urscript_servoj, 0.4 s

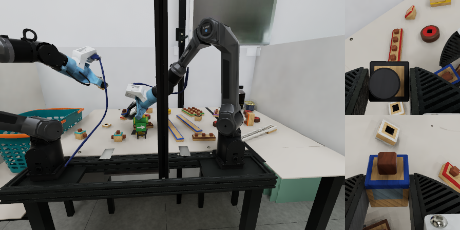R joints 49 98 -44 -30 -18 -13, 269 83 87, 41 72 -56, 87 -13 47, 31. L joints -31 34 -29 8 28 10, 231 178 226, 81 -37 -46, -53 -80 -29, 31. Camera -494 -54 318, 95 -8 -31, -9 -100 0
servoj([0.8503, 1.7134, -0.7640, -0.5308, -0.3092, -0.2186]) # right
rq_move(173) # right
servoj([-0.5354, 0.5894, -0.5105, 0.1355, 0.4827, 0.1724]) # left
rq_move(173) # left

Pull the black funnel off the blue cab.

servoj([0.7679, 1.9652, -0.8691, -0.7555, -0.6127, 0.1552]) # right
rq_move(255) # right
servoj([-0.3206, 0.6825, -0.7055, -0.0277, 0.7945, 0.2051]) # left
rq_move(255) # left
